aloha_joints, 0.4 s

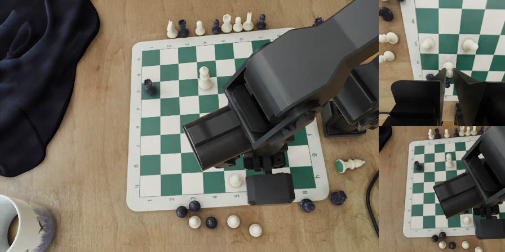R joints 23 70 38 -57 0 21, 156 65 50, 0 0 -100, 3 -100 0, 9. Camera 221 204 563, 9 -35 -93, -99 1 -10
[0.396, 1.230, 0.660, -1.003, 0.004, 0.368, 0.10]

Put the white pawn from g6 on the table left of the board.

[0.730, 1.408, 0.788, -0.954, -0.004, 0.708, 0.00]
